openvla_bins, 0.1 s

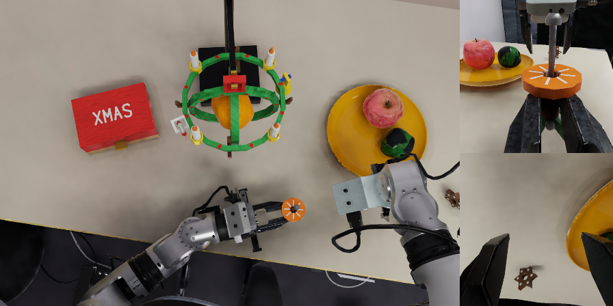R 267 75 763, 16 22 96, -18 -95 24, 59. L 105 101 757, 97 -23 -3, 22 95 -24, 14. Camera 828, 0 -24 -97

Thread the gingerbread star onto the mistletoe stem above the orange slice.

136 128 129 129 133 123 185 128 128 128 128 128 128 0
